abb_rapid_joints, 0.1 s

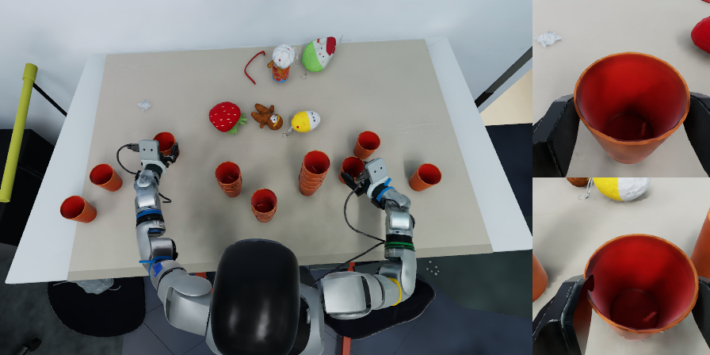R joints -16 -52 -5 12 36 22 43, 332 -282 65, 81 39 -43, 44 -90 0, 66. L joints -40 48 -4 47 -31 10 -20, 463 272 65, 93 -14 -35, -15 -99 0, 66. Camera 2 1 872, 38 -3 -93, -9 -100 0
T_ROB_R: MoveAbsJ [-15.5,-51.7,-4.8,11.6,36.2,21.5,42.6], vmax, fine, tool0;
T_ROB_R: g_MoveTo 66.4;
T_ROB_L: MoveAbsJ [-39.5,47.8,-3.7,46.9,-31.4,9.6,-20.0], vmax, fine, tool0;
T_ROB_L: g_MoveTo 66.0;

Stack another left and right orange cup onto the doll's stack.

T_ROB_R: MoveAbsJ [-15.9,-52.2,-5.0,10.2,36.8,23.1,42.5], vmax, fine, tool0;
T_ROB_R: g_MoveTo 55.3;
T_ROB_L: MoveAbsJ [-39.2,48.2,-3.7,45.1,-31.8,10.9,-19.7], vmax, fine, tool0;
T_ROB_L: g_MoveTo 55.3;
